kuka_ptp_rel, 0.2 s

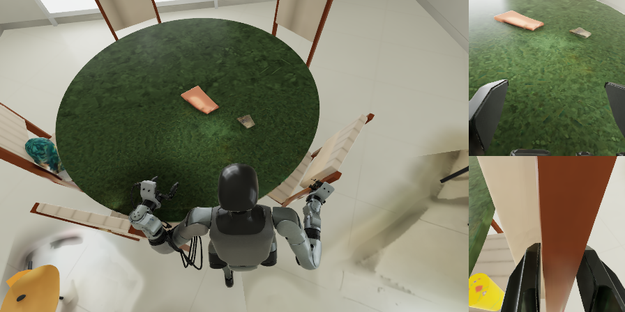R joints 21 -26 -20 -24 57 10 -18, 215 -362 46, 81 -46 -35, -56 -79 -25, 23. L joints 8 44 98 -45 -35 86 -82, 153 290 220, 91 -32 -28, -31 -95 7, 82. Camera -175 7 1029, 48 3 -88, 1 -100 -2

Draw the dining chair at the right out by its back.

R: PTP_REL {A1 3.45, A2 0.26, A3 -2.15, A4 1.31, A5 1.07, A6 -1.54, A7 4.78}
R: GRIP(0.0)
